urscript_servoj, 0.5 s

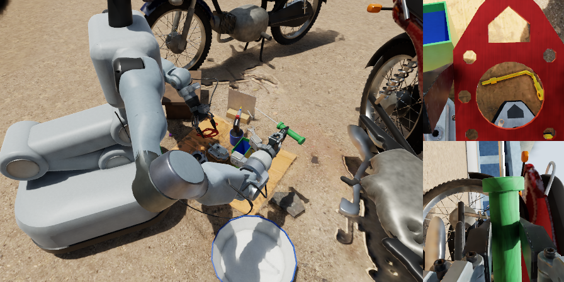R joints -70 7 -8 101 -28 6 48, 485 -313 466, 86 50 7, -6 -3 100, 22. L joints 62 -44 17 -124 -23 43 13, 280 -33 270, 26 -65 -71, -91 -42 5, 82. Camera -20 -871 1109, 24 66 -71, 94 -35 0
servoj([-1.2282, 0.1236, -0.1396, 1.7665, -0.4893, 0.1114, 0.8336]) # right
rq_move(200) # right
servoj([1.0774, -0.7753, 0.2964, -2.1567, -0.3979, 0.7432, 0.2306]) # left
rq_move(49) # left

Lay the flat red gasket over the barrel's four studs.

rq_move(254) # right
servoj([0.2255, -0.8556, 1.3001, -2.0946, -1.3247, 0.7398, -0.6538]) # left
rq_move(151) # left
